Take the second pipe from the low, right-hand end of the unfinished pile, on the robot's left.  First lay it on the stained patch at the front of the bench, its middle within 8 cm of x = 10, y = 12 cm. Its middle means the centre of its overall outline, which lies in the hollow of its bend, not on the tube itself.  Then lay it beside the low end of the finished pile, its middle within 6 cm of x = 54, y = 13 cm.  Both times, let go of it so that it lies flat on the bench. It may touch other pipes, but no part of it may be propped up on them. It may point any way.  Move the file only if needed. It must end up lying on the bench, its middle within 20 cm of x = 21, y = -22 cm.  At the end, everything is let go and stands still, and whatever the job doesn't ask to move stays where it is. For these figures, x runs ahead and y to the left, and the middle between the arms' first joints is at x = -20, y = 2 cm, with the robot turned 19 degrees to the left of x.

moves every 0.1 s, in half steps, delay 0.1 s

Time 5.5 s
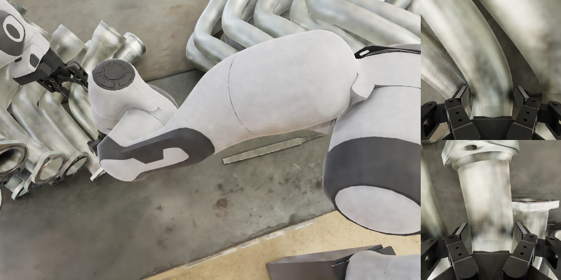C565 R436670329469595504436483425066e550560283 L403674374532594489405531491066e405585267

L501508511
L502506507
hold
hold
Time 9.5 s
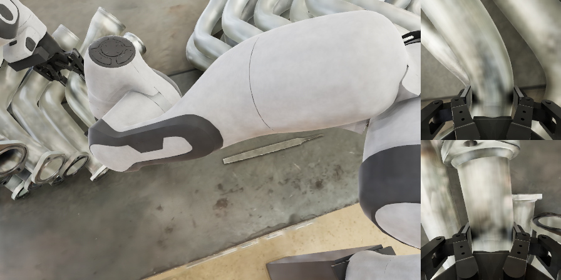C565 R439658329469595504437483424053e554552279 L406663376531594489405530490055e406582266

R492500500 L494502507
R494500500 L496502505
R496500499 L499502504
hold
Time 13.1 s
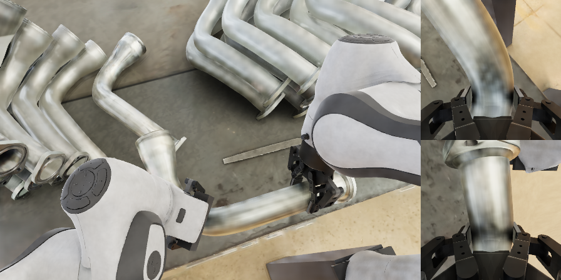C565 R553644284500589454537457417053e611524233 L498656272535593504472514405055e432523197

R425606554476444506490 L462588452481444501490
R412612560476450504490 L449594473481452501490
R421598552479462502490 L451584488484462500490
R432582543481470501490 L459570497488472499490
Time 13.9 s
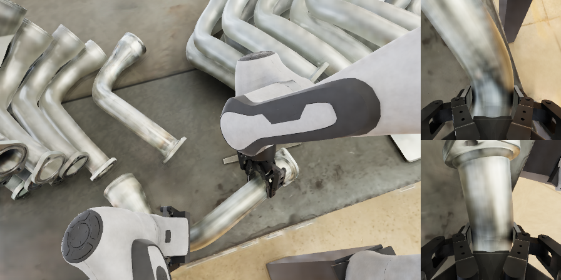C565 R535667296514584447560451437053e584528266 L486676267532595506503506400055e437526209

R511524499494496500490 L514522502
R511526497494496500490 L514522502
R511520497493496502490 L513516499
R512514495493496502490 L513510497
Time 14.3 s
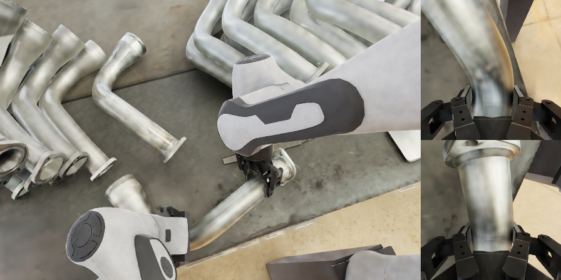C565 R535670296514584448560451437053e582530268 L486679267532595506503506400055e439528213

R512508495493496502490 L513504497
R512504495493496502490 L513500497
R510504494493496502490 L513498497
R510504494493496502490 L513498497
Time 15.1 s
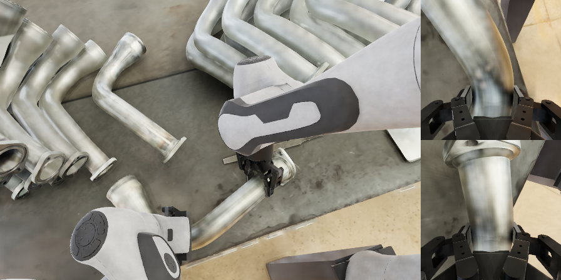C565 R536671297514584447561451438053e582530269 L487679267533594506504505400055e439529215

R503498488 L503498497
R501498490
R501498490
R498498491
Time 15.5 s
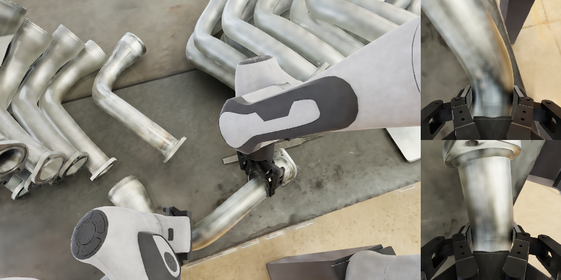C565 R537671297514583446561450439053e582530270 L488679267533594505504504400055e439529215

R498498491
R498498491
R498498491
R498498491
R498498491
R498498493
R497498495
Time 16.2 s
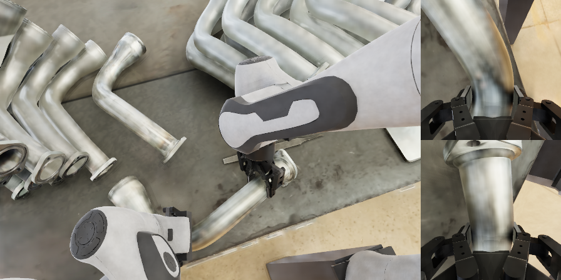C565 R537671296514582445561449440053e581530270 L488679267534594505503504400055e439528215

R499498496
R499498496
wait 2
R499498498500500500527 L501498502500498500526
R499498498500500500527 L501498502500498500526
R499498498500500500527 L501498502500498500526
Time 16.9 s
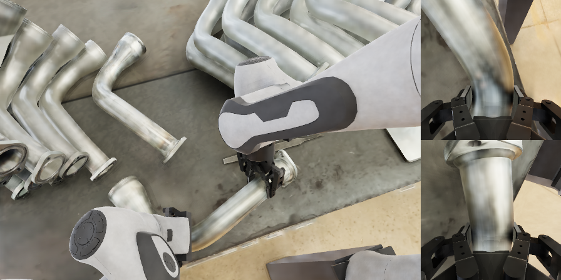C565 R537670295515581444564448443059e581530270 L488679267534594505501505400062e439528214

R495502509505508497522 L500500500498496499519
R494494536514514502514 L490494491496490507510
R496484551517518505506 L482488484496484513500
R495462561522518510500 L478476481497478520500
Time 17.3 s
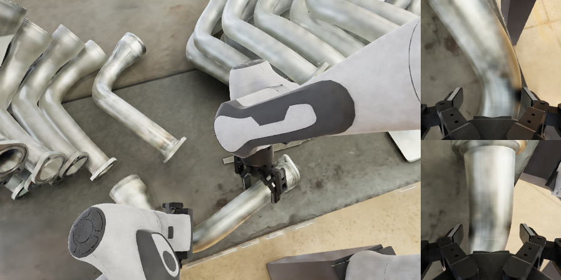C565 R536668293516581443566448445081e582530268 L489676269533594507502507400081e438527212

R497444568527518516500 L475464478500474523500
R505446557532518526500 L480458476501472525500
R515456544538518534500 L482456474503470526500
R529474523542518537500 L491462473504466528500
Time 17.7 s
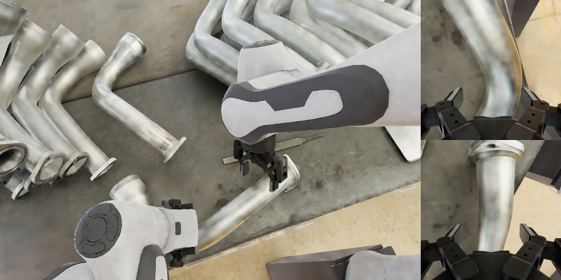C565 R533660300505587451568461438081e589526262 L487670270522597510509508401081e436525205

R543484510543518539500 L497468472504462530500
R546490505543518539500 L507472475502454536500
R548492505544518537500 L518472480503448542500
R545494509540518534500 L535472487505442541500
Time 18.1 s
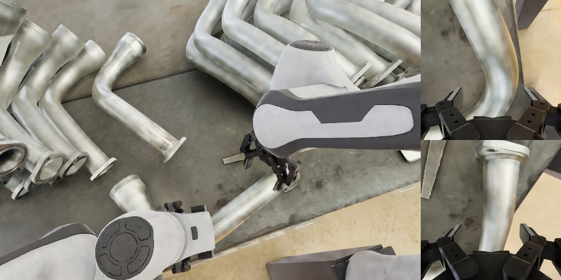C565 R536658300484593466570486430081e599523250 L489666268508599514520513403081e433524199

R543496510536516529500 L554468494509436536500
R537496510529514523500 L565470499511436522500
R530498511524512517500 L569478499509440511500
R523500513518512509500 L555494495503452503500
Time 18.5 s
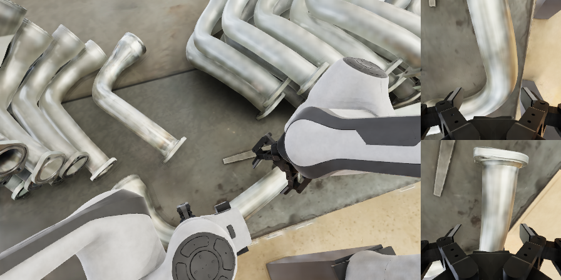C565 R539657299471593477568504427081e607522241 L496658268489597521543523413081e435524197

R518502516515510504500 L541508493500460500500
R515504519512510501500 L527518491498472499500
R513504520510510501500 L518522488496482501500
R513506520508510500500 L513522485496488501500
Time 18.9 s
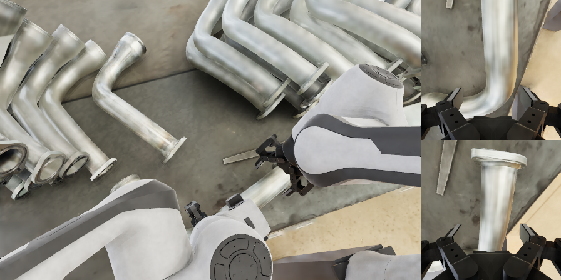C565 R540657299469593481567508426081e610522238 L500657269487597521555525420081e436524199

R512504516506508500500 L509522484496492501500
R509502511504506499500 L509520484496492501500
R504500507 L508518486496492501500
L508516486496494501500
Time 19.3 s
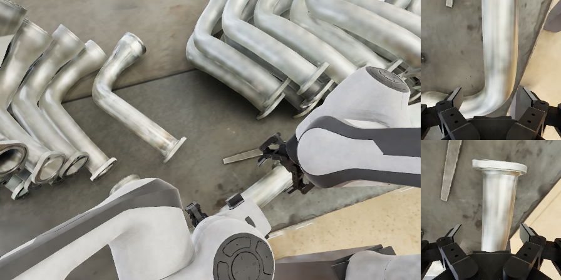C565 R542657301468593484565510425081e611522238 L501658268487597521556525421081e436524200

L507512491
L505506495
hold
hold
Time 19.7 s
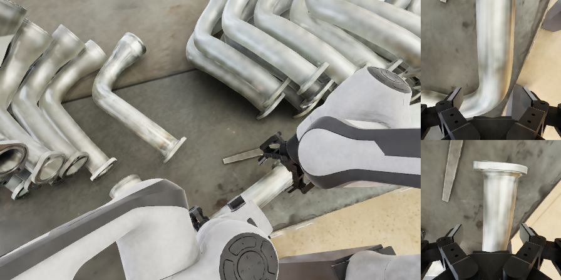C565 R542657301468593485565510425081e611522238 L502660267486597518558523422081e436525202

hold
hold
hold
hold
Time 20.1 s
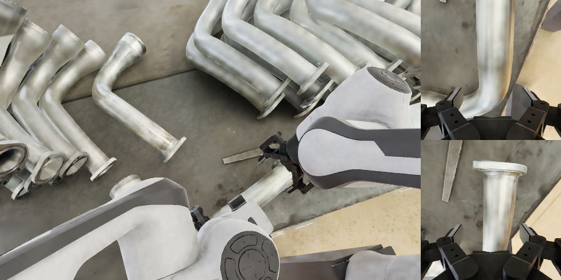C565 R541657301468593485565510424081e611522238 L502660267486597519557523421081e437525203

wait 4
R499522489500504500500 L496522501500506500500
R498544479500510500500 L493544502499510502500
R493564473500512500500 L491566504500510500500
R494580471500510500500 L493582504497506497500
R493580479 L496586505493504494500
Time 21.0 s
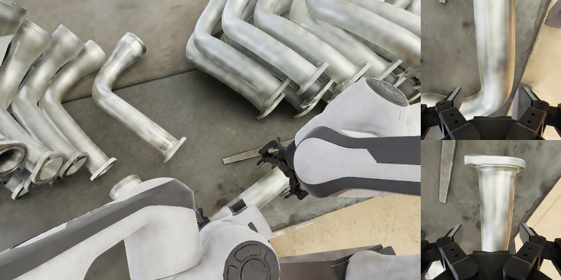C565 R540662297466593487560511421081e608522241 L500664268483596523552528420081e437526207

R493578490 L501582504492502492500
R496558499 L508560502494500492500
R496538507 L516540502494500490500
R496522513 L520522502496500491500
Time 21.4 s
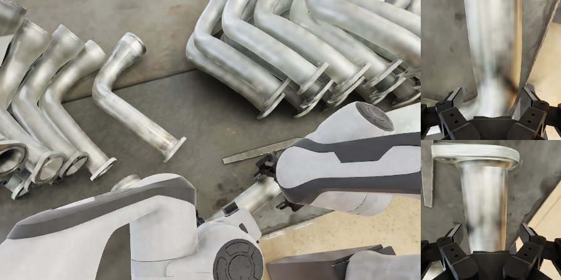C565 R540670294467593487560510420081e602522247 L497673269483596521552526419081e438528215

R494512515 L520512502498500491500
R496508513 L518510501498500493500
R497508510 L516510500498500493500
R498508508 L513510499498500493500
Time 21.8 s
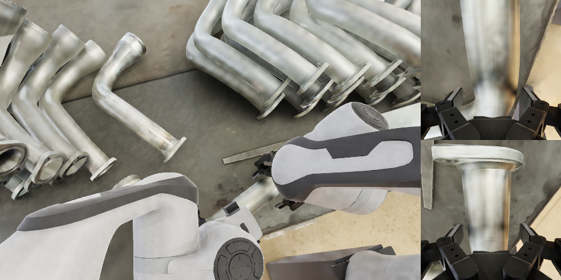C565 R539671295467593487560510420081e600522249 L499673269485597521552526419081e438529217

R499508504 L506510500
R499506502 L502508501
hold
hold
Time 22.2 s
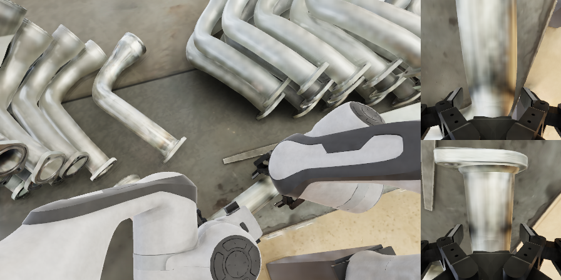C565 R539672296467593487560510421081e598523250 L500675269487597519553523418081e438530218

hold
L500496500
L500496500
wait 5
R500496500500500500460 L498496499500500500460
R501496498500500500460 L498496499500500500460
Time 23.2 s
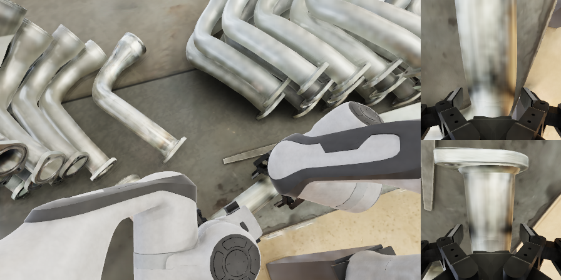C565 R539672296467593487560510421078e598523250 L500675269487597520553523418078e439530219

R501496498500500500460 L498496499500500500460
R501496498500500500460 L498496499500500500460
R501496498500500500460 L499496498500500500460
R501498498498500499460 L498496499499500502460
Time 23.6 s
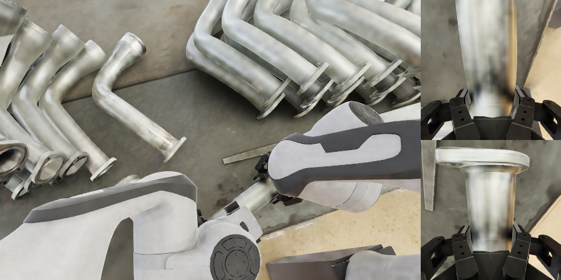C565 R539672296467593487560510421054e598523250 L500674269487597520553523418057e439530219

R502494499498500499460 L500492500499500502460
R504488499498500499460 L502488501
R506476500 L504476501
R510464501 L508462502
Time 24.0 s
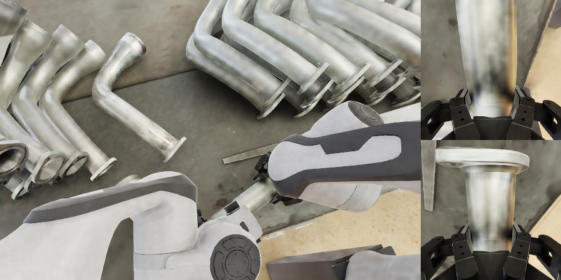C565 R539671296468594487561510421054e600522249 L501674269488597519554523419057e438529218

R514452502 L509450505
R516444502 L510440509
R510444507 L504440514503502505490
R507446510503502505490 L501442517505504505490
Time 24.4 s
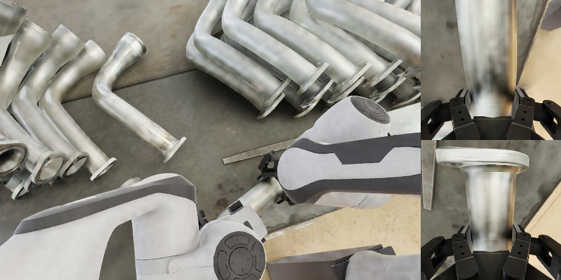C565 R541668295470594485561507421054e604522246 L503671268489598517555520419057e438528215

R503456511503502505490 L495452517505504505490
R500466508503502505490 L493462517505502505490
R498474508 L492470514503502505490
R498480508 L492474512503502505490
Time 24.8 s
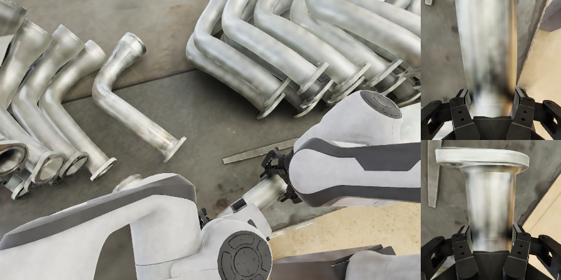C565 R542665296469594486561508421054e608522242 L504668268489598518554522419057e438527212

R498482508 L492476512
R497482510 L492476514
R497482510 L492478514
R498486508 L492482512
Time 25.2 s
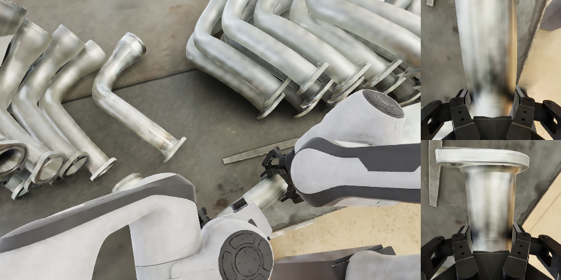C565 R542663296468594486560509421054e609522241 L503666269488597519553522418057e438527211

R499492504 L494488507
L497496503
R501504498
R502506499 L500504500
